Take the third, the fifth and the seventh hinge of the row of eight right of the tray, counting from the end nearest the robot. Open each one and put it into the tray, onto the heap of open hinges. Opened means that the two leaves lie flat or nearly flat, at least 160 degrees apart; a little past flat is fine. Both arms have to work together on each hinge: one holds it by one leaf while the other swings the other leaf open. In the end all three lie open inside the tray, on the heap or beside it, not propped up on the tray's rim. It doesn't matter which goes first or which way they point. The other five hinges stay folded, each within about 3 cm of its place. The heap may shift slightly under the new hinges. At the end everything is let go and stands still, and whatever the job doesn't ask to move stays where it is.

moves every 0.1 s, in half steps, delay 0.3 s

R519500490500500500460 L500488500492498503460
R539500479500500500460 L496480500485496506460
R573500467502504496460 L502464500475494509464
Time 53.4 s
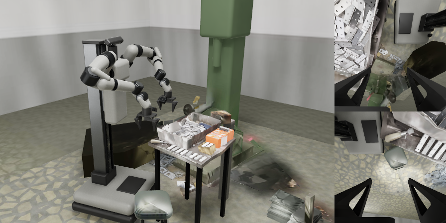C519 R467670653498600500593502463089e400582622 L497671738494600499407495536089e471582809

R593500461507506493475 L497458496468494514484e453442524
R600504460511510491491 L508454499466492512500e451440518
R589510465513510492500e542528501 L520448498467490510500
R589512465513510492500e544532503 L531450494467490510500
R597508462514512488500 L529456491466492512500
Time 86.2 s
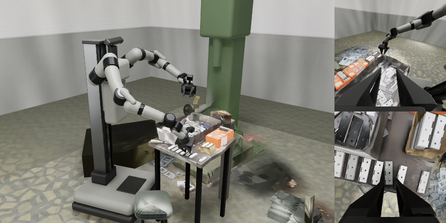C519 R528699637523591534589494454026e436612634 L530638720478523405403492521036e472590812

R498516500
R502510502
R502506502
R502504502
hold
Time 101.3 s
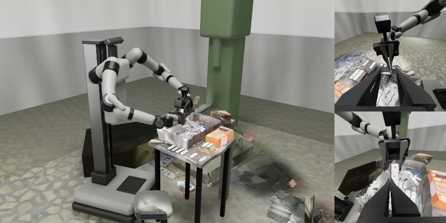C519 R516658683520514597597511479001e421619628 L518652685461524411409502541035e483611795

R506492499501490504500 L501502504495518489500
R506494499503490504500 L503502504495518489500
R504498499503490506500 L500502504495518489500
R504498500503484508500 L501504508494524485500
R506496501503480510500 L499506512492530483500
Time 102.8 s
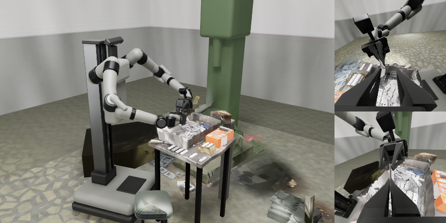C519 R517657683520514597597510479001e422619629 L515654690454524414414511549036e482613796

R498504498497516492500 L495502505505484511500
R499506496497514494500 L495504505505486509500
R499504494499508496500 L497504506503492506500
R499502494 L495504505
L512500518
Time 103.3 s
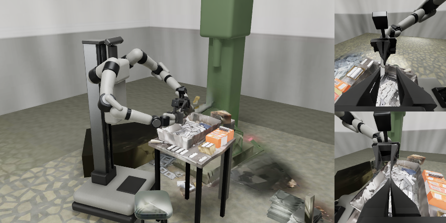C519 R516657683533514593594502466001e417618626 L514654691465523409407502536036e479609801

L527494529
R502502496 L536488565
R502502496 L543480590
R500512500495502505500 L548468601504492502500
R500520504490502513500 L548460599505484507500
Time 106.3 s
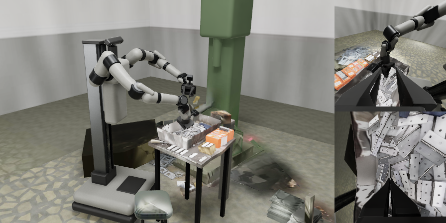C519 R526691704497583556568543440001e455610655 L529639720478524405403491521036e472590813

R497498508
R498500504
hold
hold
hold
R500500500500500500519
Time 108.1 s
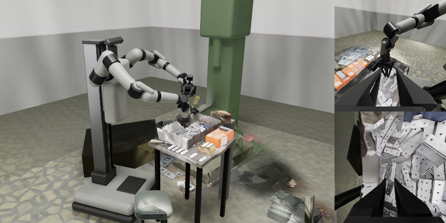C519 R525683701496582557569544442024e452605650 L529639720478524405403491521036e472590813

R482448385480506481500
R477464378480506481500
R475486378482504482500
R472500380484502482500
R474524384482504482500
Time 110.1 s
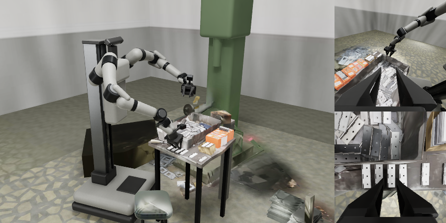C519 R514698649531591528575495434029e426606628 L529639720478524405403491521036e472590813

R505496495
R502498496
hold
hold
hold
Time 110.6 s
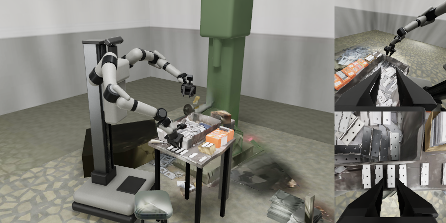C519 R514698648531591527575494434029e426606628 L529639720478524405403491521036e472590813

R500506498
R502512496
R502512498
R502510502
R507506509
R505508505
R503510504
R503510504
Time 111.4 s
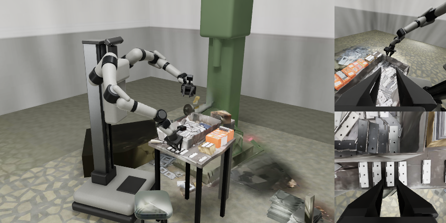C519 R514700647530592526574495433029e426607628 L529639720478524405403491521036e472590813

R505504507
R505502507
R503502506
R503502506
R503502506
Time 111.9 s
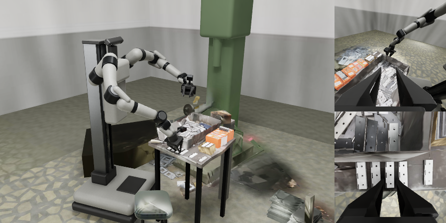C519 R514702646530592526574495433029e426608628 L529639720478524405403491521036e472590813

R503502506
R501502506
R501502506
R501502506502500500494
R501502506502500500494
R501502506502500500488
R500502504500500500488
R500500504500500500488
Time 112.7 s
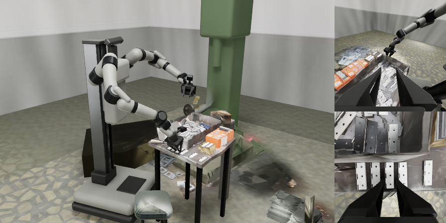C519 R514702647531591526574494433026e426608628 L529639720478524405403491521036e472590813

R500500504500500500494
R500500502500500500494
R500500502500500500494
R500500502500500500504
hold
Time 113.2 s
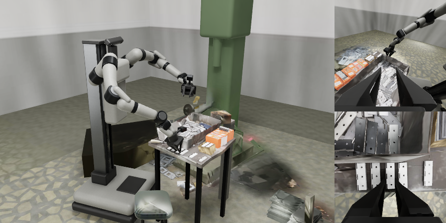C519 R514702647531591527574495433022e426607628 L529639720478524405403491521036e472590813

hold
R502496498
R504492499
R506486499
R506480499
R500468496
R497454492
R491426489507496495500
R485410488513494494500
R489410493522492487500
R492420499528490483500
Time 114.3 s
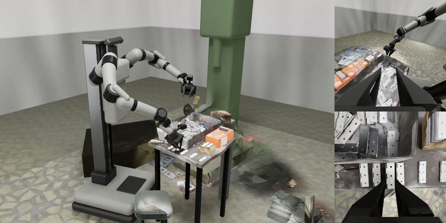C519 R514694647532590529574495433022e423604626 L529639720478524405403491521036e472590813

R493428511530488484500
R491438523530488484500
R493444537532488484500 L497506490
R497448544532488484500 L494510479
R502456551532488484500 L491520461
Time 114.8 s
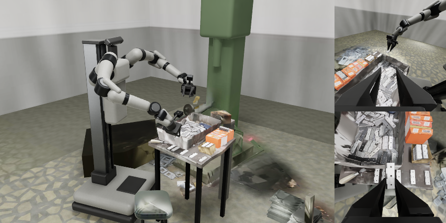C519 R513675651540575552580499440022e415596622 L529638720478524405403491521036e472591812

R503462555532486482500 L484526446
R507470561532486482500 L481528439
R508476563532486484500 L481530441
R512480568532486484500 L483528443
R514482564532488482500 L481530443
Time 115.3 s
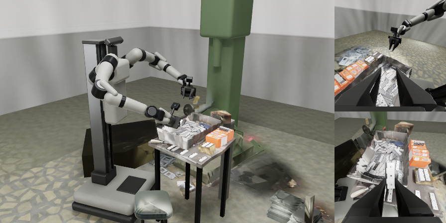C519 R514664664544550575586501449022e412601622 L528641711478524405402492521036e474595810

R513488558528488483500 L482528449
R512492550524488487500 L486526454
R510494533517492490500 L490522469
R509492523513494492500 L493518479
R505494509506496497500 L499516492
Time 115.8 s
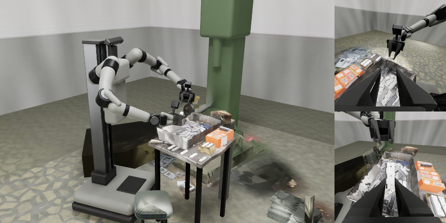C519 R518661679542525588590501457022e416612624 L525646700478524405403493521036e477601806

R502494500 L502514500
R499492496 L500512502
R499494496 L500510502
R499496494 L500510502
R500496496 L500510502
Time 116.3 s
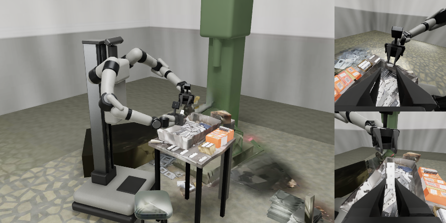C519 R519661684540516590592501460022e418617627 L524647696477523405403493522036e478603804

R500496498 L500510502
L500506500
hold
hold
hold
hold
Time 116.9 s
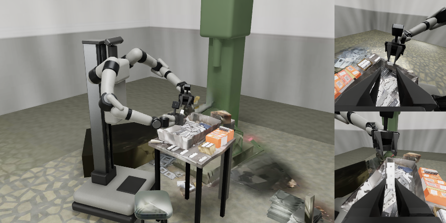C519 R519660684539516591592501460022e418617627 L524649696478524405403492521036e478604804

hold
L491504491
L482506482502500502500
L480508465
L482504451
L485502456
L488502466
L496500479
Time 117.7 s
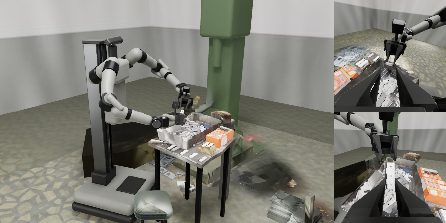C519 R519660683539516591592501460022e418617627 L521651690478525406403490520036e479606802

L497502488
L499500494500500500464
L500500498500500500464
L500498498500500500479
L498498498500502500479
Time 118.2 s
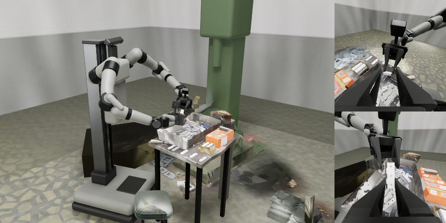C519 R519660683539516591592501461022e418617627 L520652685478524406403491520022e480608799

L498498500500502500479
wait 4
R500500500497512492500 L502500500501488508490
R498500498494524485500 L504502502504476515490
R496500498494532481500 L500502500506468519490
R494504499494534481500 L498508504509468523490
R494504499493536479500 L500506504509466523490
R494502499493536479500 L500502504507466521490
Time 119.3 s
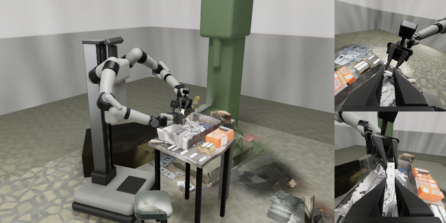C519 R520659682550516585587492450022e415616626 L521651684487524404402485510022e480608800

R494500499494532481500 L498502504508468519490
R494500499496530483500 L498504504508470519490
R494502501497520490500 L496502501504482513490
R494502501499510496500 L496502501501492506490
R496502501
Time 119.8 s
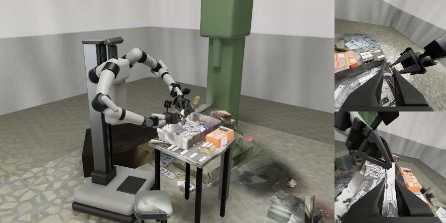C519 R519659682575510565565474428023e410617625 L522653685511531405408467479022e478605803

R498504504
R498504504
R498504502
hold
hold
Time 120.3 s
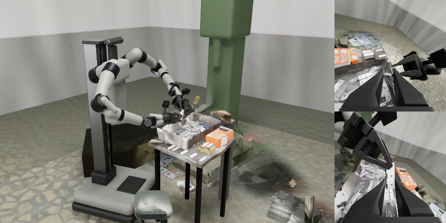C519 R519659682580507560559471424022e408618625 L522652685514532406410464474022e478605803

R500500502500500500524
R500500500500500500524
R500502502500498500516
R498502502 L502496498
L500496498
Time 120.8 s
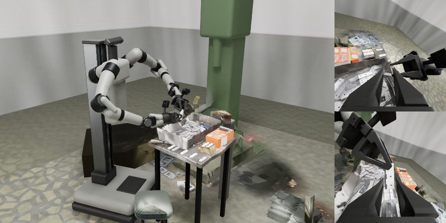C519 R519659682580507559558471424043e408618625 L521653686515533407411463473022e478605803

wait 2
R500498502503488506500 L500498500497512494490
R500496502506474513500 L498496498494524485490
R503490494506472515500 L504498499494528481490
R507484493506472513500 L504498499494528481490
R502490496506472515496 L499496496492530481490
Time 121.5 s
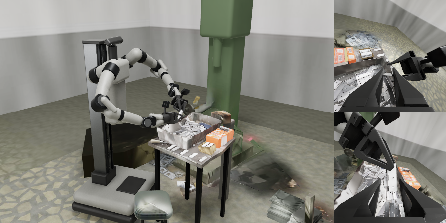C519 R517660683576510565565476428045e409618625 L520653685510532406409465479022e478605803

R503496494506472515500 L499494494490528481490
R502494496506472515491 L499496496492528483490
R502492496506472515494 L496498498492530483490
R502490498506472515488 L498496498492530481490
R504490499508472515491 L499498496492528481490
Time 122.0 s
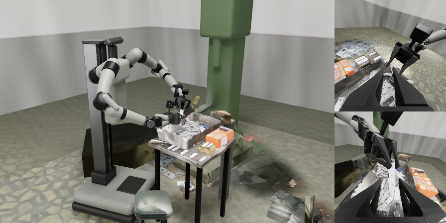C519 R516660683554514583584490447040e412616625 L520653685490526404402480505022e479607801

R504492499508472515488 L497498496492530483490
R506492501508472515492 L496500498494530483490
R506492501505484509488 L500500498495518489490
R508490501502496500490 L500498496499506496490
R504494500500500500492
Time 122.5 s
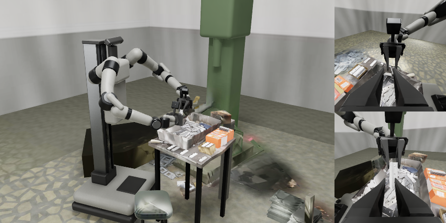C519 R515660682528515595596506471020e419616627 L519652685469524408405496531022e481610797

R502494498500500500495
R502496498
R502494500
R504494499
R504494499500500500504
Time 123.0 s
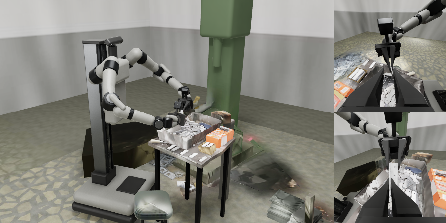C519 R516659683523514596597509476003e422617628 L519652685465524409407499536022e482612796

R502496500
hold
hold
hold
L500502502500500500515
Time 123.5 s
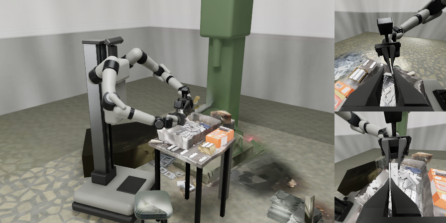C519 R516659682523514596597509476002e422617628 L519652684465524409407500536022e482612796

L500502502500500500515
L500502502500500500513
hold
hold
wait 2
R500502500502496502500 L500500502499506496500
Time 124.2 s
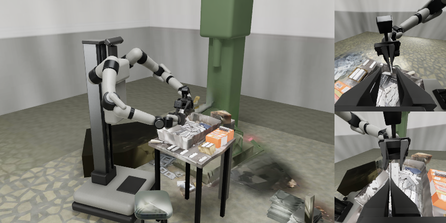C519 R517658682523514596597509476001e422617628 L519652685465524410407500536035e482612795

R500500498501492504500 L500502502495514491500
R502502498503490506500 L503504504495516489500
R502500500503488506500 L502502502495516491500
R504496500503488506500 L500500502495518489500
R504496500503488506500 L500500502495518489500
R502496500503490506500 L500500500495518489500
R502498500501490506500 L500500502495516489500
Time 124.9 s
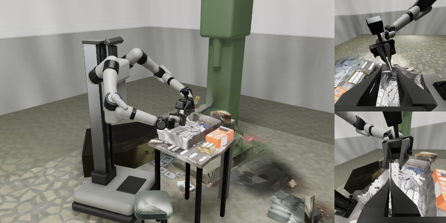C519 R516659682515513598598513483001e425618629 L519653686455524414412508548035e483614793

R502498500503484508500 L497502506494524487500
R504498499504480513500 L495504509492530483500
R504498502501492504500 L493506509497512494500
R504496502497508494500 L485506510501492504500
R498500500495516489500 L488506513505482511500
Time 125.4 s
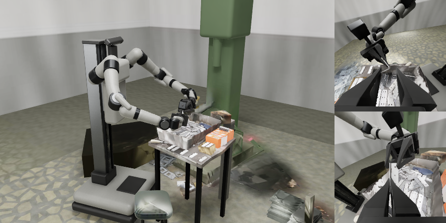C519 R516659682503511599598520495001e429618632 L518654688442526423425519563035e485617788

R497504494497520492500 L490514517508482513500
R497506494497520492500 L489512511506480515500
R497504496495520489500 L489506509506480515500
R494504497495518489500 L491504507506480515500
R494506499497518490500 L493504507506480513500
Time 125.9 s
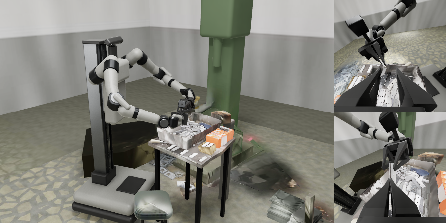C519 R517657683511513598598515487001e427617630 L517654690448525419419516557036e483616792

R494508499497518492500 L493502505506480513500
R494510497495518491500 L491504505506480513500
R495508495495516491500 L492502503505484511500
R495506493497514494500 L492502503505486509500
R497508496498508498500 L496504503503492506500
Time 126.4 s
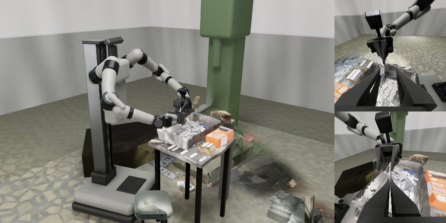C519 R517657683529514595595505471001e420616627 L515654691460523411409505542036e480612799

R499506494 L496504503
R499504496 L510498515
R499506496 L525494527
R501506494 L535488563
R499506496 L542478588
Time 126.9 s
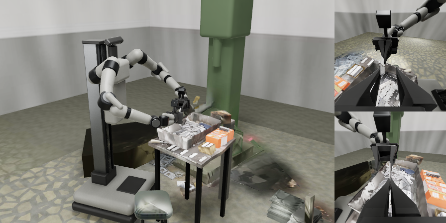C519 R516657684535514593593501464001e417615626 L514654691466522409406499534036e478609802

R501512506495500505500 L546466598504490502500
R503524512491500511500 L547458596505484507500
R506532531485500522500 L539448577505484507500
R519528545481502526500 L533438556503484504500
R523516557479500526500 L524446533502490502500
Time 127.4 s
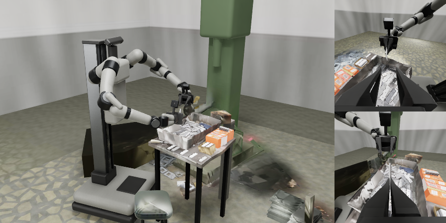C519 R516660683536517592593502463001e418615626 L523650709469523408405496531036e476602807

R525512561479500526500 L517462522502492502500
R525512559480500528500 L507480509
R523514559480498528500 L502492500
R525514559480500528500 L500496498
R523514557480502528500 L500496498
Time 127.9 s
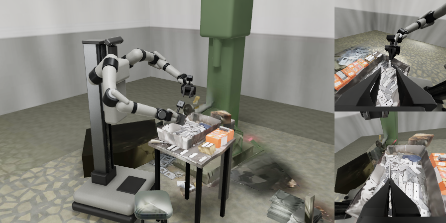C519 R521669694530544584589520458001e427611629 L529639721478523405403492521036e471591813

R523514561480500528500 L500496498
R523516561480500528500 L500496498
R523518561480500528500 L500496498
R521520561480500530500
R519528557480498530500
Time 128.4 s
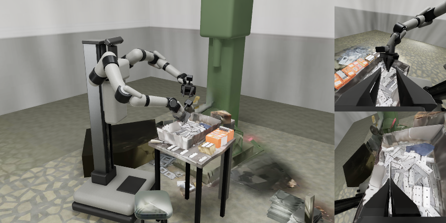C519 R526674705519564575582532452001e440609638 L529639720478524405403491521036e471591813

R517530557480498528500
R511530544483498524500
R506528535487498523500
R506526517492498513500
R505524511
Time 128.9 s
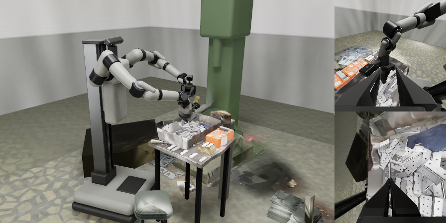C519 R532684716501580559570542442001e457607658 L529639720478524405403491521036e471591813

R503516504
R499514506
R499504508
R501496512
R501494512
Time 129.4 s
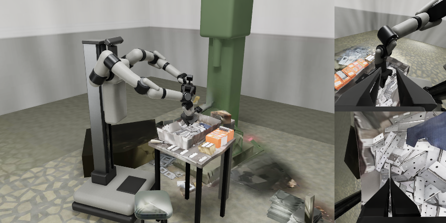C519 R533690716497584555568542440001e462607669 L529639720478524405403491521036e471591813

R499494508
R499496508
R499496508
R499496506
R500498504
hold
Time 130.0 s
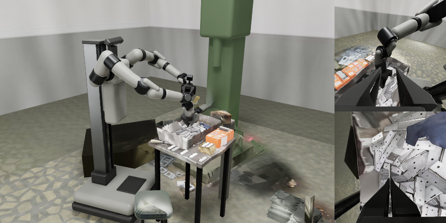C519 R533691717496583556568543441001e462607669 L529639720478524405403491521036e471591813

hold
hold
hold
R500500500500500500519
R500500500500500500519
R500500500500500500513
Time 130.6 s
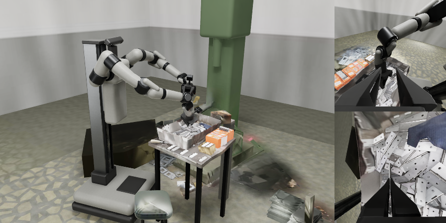C519 R533690717496583556568543441001e462607669 L529639720478524405403491521036e471591813

hold
hold
hold
hold
R502476482
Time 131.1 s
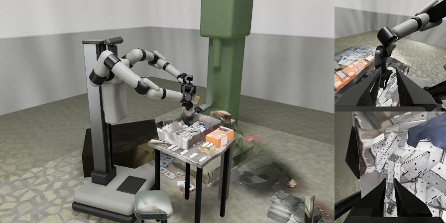C519 R533690717496583556568543441019e462606668 L529639720478524405403491521036e471591813

R502450466
R501426440495502495540
R500420419489502493540
R490430404480502483526
R484436399475502477507
R475454404474504479500
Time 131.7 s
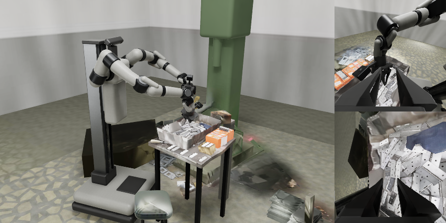C519 R533679713497582558570543443043e460602662 L529639720478524405403491521036e471591813

R477468411478504481500
R476482435483502488500
R482490451487502492500
R491496473493502495500
R495500491
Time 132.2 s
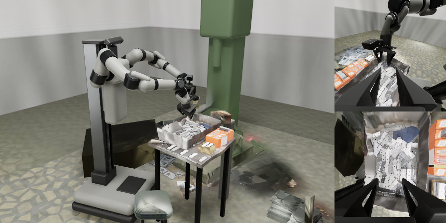C519 R529665693513589543575520437059e449593644 L529639720478524405403491521036e471591813

R496502498
R496502500
R496502500
hold
hold
